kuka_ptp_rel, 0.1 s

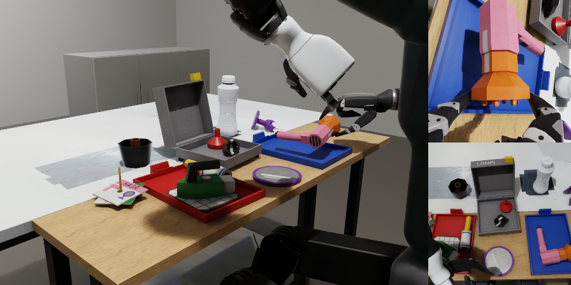R joints 0 -57 26 -28 -36 6 -2, 348 -222 71, 50 51 -70, 72 20 66, 54, tips 21 57 204, 18 131 202, 3 69 135, -20 76 137, -43 84 138. L joints -116 49 -123 -34 111 4 45, 231 60 199, 25 -63 -74, -95 1 -32, 57, tips 5 76 186, 9 153 181, 20 97 133, 42 104 129, 65 111 125. Camera -164 746 349, 67 -68 -29, -72 -70 0

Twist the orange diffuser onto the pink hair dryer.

R: PTP_REL {A1 -0.03, A2 0.13, A3 -0.01, A4 0.12, A5 -0.08, A6 -0.03, A7 0.03}
R: GRIP(8.3)
L: PTP_REL {A1 0.06, A2 -0.01, A3 0.00, A4 0.04, A5 0.09, A6 0.03, A7 0.01}
L: GRIP(62.2)
